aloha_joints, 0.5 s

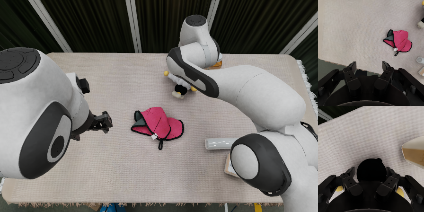R joints -1 62 22 -59 -22 118 -5, 763 -102 31, 0 0 -100, -35 -94 0, 85. L joints -13 -25 9 -142 4 117 -67, 410 225 282, -1 0 -100, 25 -97 0, 72. Camera 258 39 812, 40 -2 -92, -3 -100 1
[-0.231, -0.434, 0.157, -2.471, 0.074, 2.037, -1.161, 0.85, -0.024, 1.086, 0.383, -1.029, -0.383, 2.056, -0.084, 1.00]

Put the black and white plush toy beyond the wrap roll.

[-0.231, -0.434, 0.157, -2.471, 0.074, 2.037, -1.161, 0.85, -0.027, 1.077, 0.385, -1.038, -0.381, 2.050, -0.085, 1.00]
